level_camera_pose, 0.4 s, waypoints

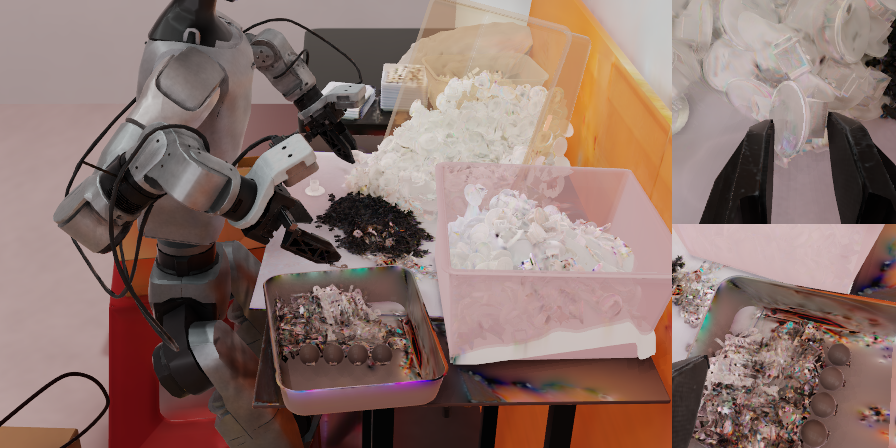R -21 526 935, 74 58 33, 36 6 -93, 82. L 25 657 1439, 60 76 -23, -35 -1 -94, 21. Camera 698, 0 48 88, 100 0 0
R495632484574558533536506407082 L506664610560576477465499406021

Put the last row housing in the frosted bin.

L528641583555558440430493429000
